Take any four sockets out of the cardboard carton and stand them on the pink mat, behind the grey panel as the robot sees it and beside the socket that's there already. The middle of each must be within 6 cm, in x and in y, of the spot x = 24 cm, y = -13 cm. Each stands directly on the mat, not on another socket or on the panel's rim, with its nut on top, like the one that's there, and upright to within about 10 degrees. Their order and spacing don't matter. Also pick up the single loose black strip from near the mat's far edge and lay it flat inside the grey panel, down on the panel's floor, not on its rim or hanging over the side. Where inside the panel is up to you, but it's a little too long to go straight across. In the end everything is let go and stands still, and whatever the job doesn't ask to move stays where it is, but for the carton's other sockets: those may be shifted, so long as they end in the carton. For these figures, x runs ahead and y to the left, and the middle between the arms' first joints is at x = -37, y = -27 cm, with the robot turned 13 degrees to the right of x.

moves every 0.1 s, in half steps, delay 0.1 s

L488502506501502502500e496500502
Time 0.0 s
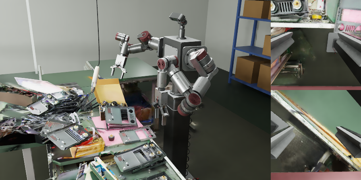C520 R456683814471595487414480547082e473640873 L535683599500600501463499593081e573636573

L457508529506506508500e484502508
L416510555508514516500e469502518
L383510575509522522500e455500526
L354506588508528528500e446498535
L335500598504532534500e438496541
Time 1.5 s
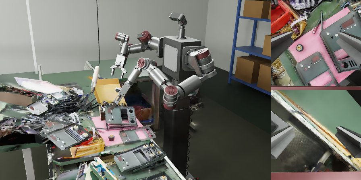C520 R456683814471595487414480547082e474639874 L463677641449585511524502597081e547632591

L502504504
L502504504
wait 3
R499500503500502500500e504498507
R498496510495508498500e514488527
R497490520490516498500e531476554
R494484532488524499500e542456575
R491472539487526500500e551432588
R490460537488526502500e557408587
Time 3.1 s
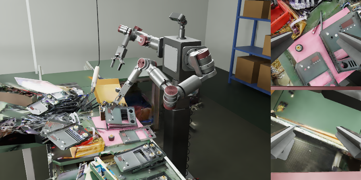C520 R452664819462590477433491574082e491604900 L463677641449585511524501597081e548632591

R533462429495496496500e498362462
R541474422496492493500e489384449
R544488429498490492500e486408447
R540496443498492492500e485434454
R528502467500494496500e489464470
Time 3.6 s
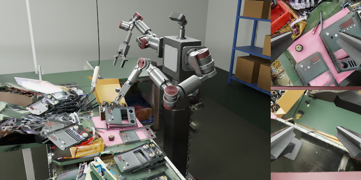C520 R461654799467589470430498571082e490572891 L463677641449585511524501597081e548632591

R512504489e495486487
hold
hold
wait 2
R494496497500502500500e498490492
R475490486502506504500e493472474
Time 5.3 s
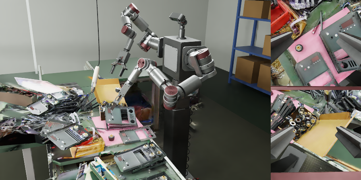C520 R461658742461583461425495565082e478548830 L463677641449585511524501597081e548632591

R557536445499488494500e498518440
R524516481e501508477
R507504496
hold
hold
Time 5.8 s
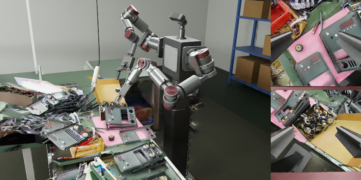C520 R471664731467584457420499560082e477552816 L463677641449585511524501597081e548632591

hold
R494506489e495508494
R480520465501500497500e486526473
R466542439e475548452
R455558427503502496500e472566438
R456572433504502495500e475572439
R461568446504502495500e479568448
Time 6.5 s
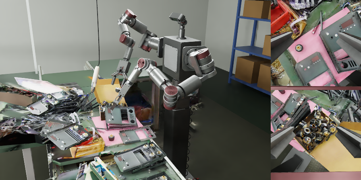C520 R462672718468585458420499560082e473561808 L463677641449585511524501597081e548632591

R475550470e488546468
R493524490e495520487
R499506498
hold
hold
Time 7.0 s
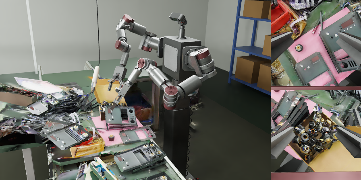C520 R457680712469586460420499560082e470570801 L463677641449585511524501597081e547632591

hold
L495502503e499500503
L484510513502502499500e494502510
L471518526506502499500e488504520
L458528536510502497500e482504530
L446536544510502497500e475502538
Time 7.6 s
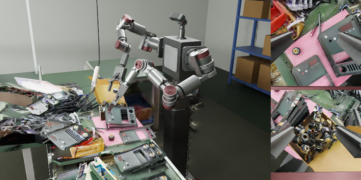C520 R457680712469586460420499560082e470570801 L458680644450585515524498597081e546633594

L437542549510500497500e472502546
L435546548510502497500e471502552
L434548546509500500500e472502555
L433548540507498501500e476500558
L435548532505500502500e476500558
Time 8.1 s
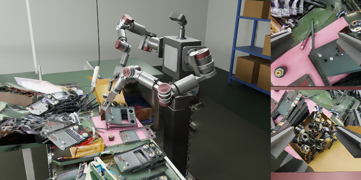C520 R457680712469586460420499560082e470570801 L441692655451585522525490596081e539634606

L441544526505498504500e481498558
L450540517500496504500e484498551
L455536510498496505500e486496550
L465526507e489498540
L477520503499498503500e493496531
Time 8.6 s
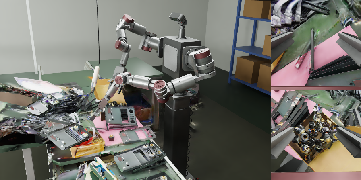C520 R457680712469586460420499560082e470570801 L427703658448582521523489597081e535633619

L487510505e496498518
L495504503e499500507
hold
hold
hold
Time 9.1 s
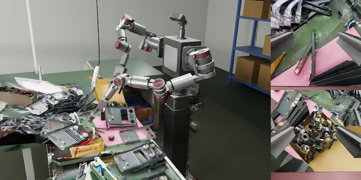C520 R457680712469586460420499560082e470570801 L425705659447582521522490597081e534633623

hold
L500510500500500500460
L497520499501500502460
L498526501501502502460
L500526500500502500469
L500526500500500500483
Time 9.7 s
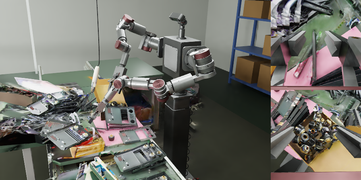C520 R457680712469586460420499560082e470570801 L424709658446581521523490597034e534634624

L501524502500500500493
L501526502
L500524500
L501522502
L501524502
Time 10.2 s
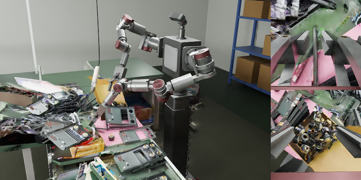C520 R457680712469586460420499560082e470570801 L423715658446581521523490597023e535636627

L501520502
L501516502
L501514502
L501512502
L501506502500500500476
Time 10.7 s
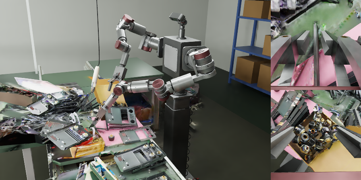C520 R457680712469586460420499560082e470570801 L424719658446581521523490597023e535636631

L501502502500500500476
L500500500500500500488
L500500500500500500491
L500500500500500500491
L500500500500500500491
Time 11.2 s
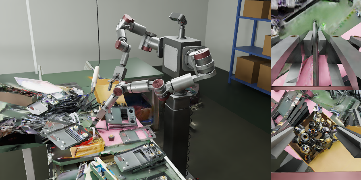C520 R457680712469586460420499560082e470570801 L424720659446581522523490597010e534636632

L497494499
L496486497
L489484497
L481486494
L485488501
L488480511
L488474504
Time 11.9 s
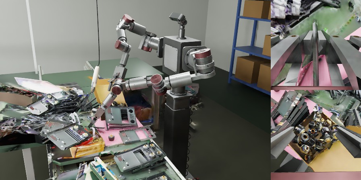C520 R457680712469586460420499560082e470570801 L421717657446581522523490597010e532630638

L491472500
L494472501
L496472500
L495472498e505512461
L496472497e505514457
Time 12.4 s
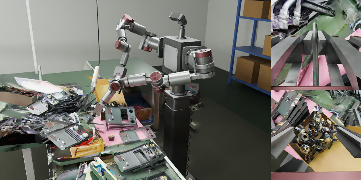C520 R457680712469586460420499560082e470570801 L419710659446581522524489597010e531627638

L498478492
L500490496
L499496498
hold
hold
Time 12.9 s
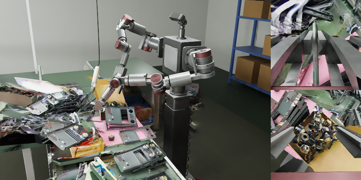C520 R457680712469586460420499560082e470570801 L419706659446581522524489597010e531628633

hold
L505496488498504501491
L509494479496508502491
L513496473495510503491
L516496474495510503491
L517496473496510500491
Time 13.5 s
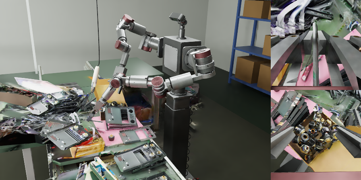C520 R457680712469586460420499560082e470570801 L421704656445580524530492595010e533631626

L518496475496510500491
L520494478496508502491
L523496479496508502491
L523498479496508502491
L522496482498506501491
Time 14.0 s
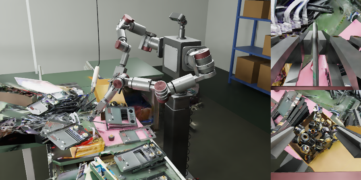C520 R457680712469586460420499560082e470570801 L426703650447581525538496592010e536635616

L525496483497506499491
L526496484496508500491
L525496487498506501491
L527496486498506501491
L527498486
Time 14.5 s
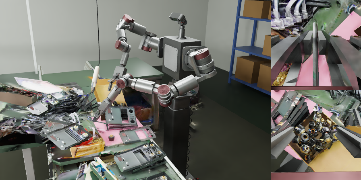C520 R457680712469586460420499560082e470570801 L432702647448581527544499590010e540637608

L525498487498504501491
L526498489498506501491
L528498488500506500491
L527498491
L527500491500504500491
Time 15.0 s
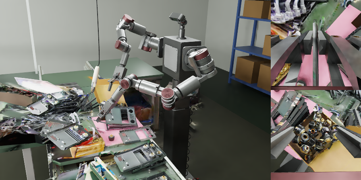C520 R457680712469586460420499560082e470570801 L439701645449581529549500587010e545640601

L528500490
L528500490499504498491
L528500492
L527498495500504500491
L529500494
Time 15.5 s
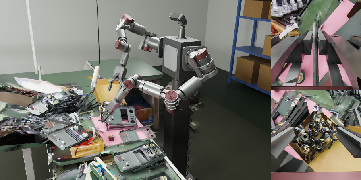C520 R457680712469586460420499560082e470570801 L446700643450581530552500585010e550642596

L528502492
L528502492500502500491
L528502492
L529504494500504500491
L529504494
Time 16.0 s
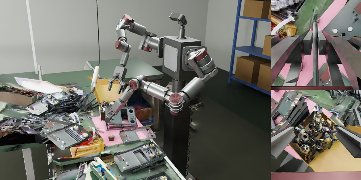C520 R457680712469586460420499560082e470570801 L453700642451581532554500584010e555644591

L529504494502502499491
L529504494
R495506494500498500464 L529504494
R486512487498498501464 L529506494501502497491
R484514486497498499474 L527506495
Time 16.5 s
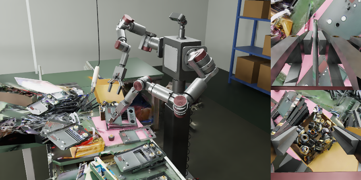C520 R457680711469586459419499559063e470571801 L461701641452581534556499583010e561646587

R484514486499496498493 L527504495
R482516487499498498500 L529506496502502499491
R484516486497498499500 L529508496
R484516486 L528508497
R484516486500496500500 L528508497502500499491
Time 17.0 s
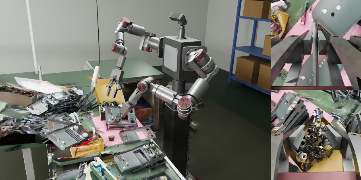C520 R452684707470585457418500557046e467576800 L468702640453581535557497582010e566647584

R484514486499496498500 L529510494
R483514484497498499500 L529510494504500498491
R484516486497496499500 L527510495
R486516487 L525510496
R492510493 L517508498
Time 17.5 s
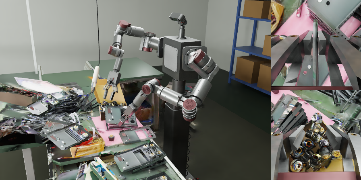C520 R447688703472585455415500553046e465581800 L475705639455581537557495582010e572648581

R494508492499498498500 L514506497502500499491
R490510489 L517506498
R491512491497498499500 L518508495502500499491
R491510491 L516508496
R491508491499496498500 L514506497502500499491
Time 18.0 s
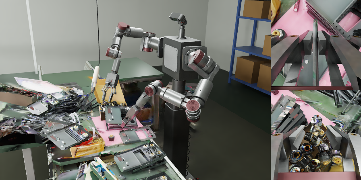C520 R445690701473584453414502551046e464585800 L479706638455581537557494582010e576649580

R494508492 L512506498
R493508495 L511506499502500499491
R495508494497498499500 L511506499
R495506494 L511504499501500497491
R495506496500498500500 L509504500
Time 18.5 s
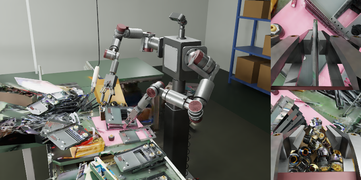C520 R443692699475584451413503549046e463589800 L482708638456581539557492582010e580649579

R497506495 L506504499
R496506497499498498500 L508504498
R498504496 L508504498502500499491
R496504497 L506504499
R498504496498498501500 L504502500
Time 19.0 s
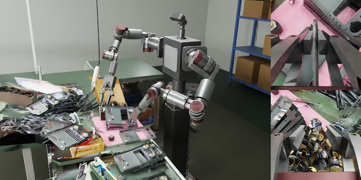C520 R442693698476584451412503547046e462591801 L485709638457581539557491582010e581649578

R498504496 L504502500
R498504496499498498500 L504502498
R497504499 L504502498
R499504498499498498500 L504502500
R498504496 L504502500503498501491
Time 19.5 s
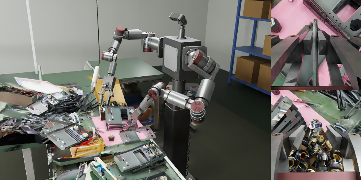C520 R441694697478583449411504545046e462593801 L486710638457581540557490582010e582649578

R497504499 L504502498
R499504498497498499500 L506504499
R498504496 L504502500
R497504499 L504502500
R499504498 L504502498
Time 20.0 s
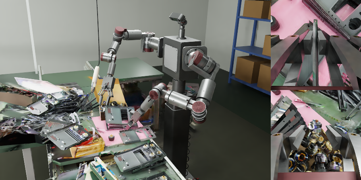C520 R441695696479583448410505544046e461595802 L487710638456580540557490582010e584650578

hold
hold
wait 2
R499506494499496498500 L496508497
R498514488501494497500 L495516494499498498491
R498522488500498496500 L495520496
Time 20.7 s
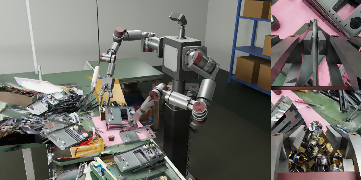C520 R440695695480583447409505542046e461597801 L487711637456580540556490582010e585650578

R497522486500498496500 L494520497
R498522488 L497522499
R501522488 L500522500500498500491
R502520490 L502520499
R500516491 L502518499
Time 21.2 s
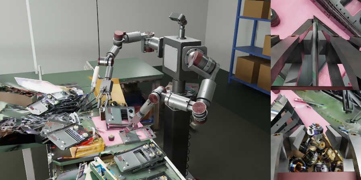C520 R439700692483583447409507541046e462604799 L486716635455581539555490583010e585651579

R498514492 L501514502
R501514493 L501512502
R503508496500500500460 L500506500500500500514
R502504499500500500460 L500504500499500498513
R500500500500500500464 L500502500499500498510
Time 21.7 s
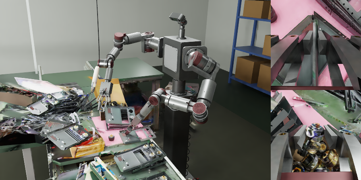C520 R439703690483583447409507541037e464607797 L486719636456581539555490583015e585652579

R500500500500500500464
R500500500500500500464
hold
hold
R500494500 L501492502
R500484500 L501482502
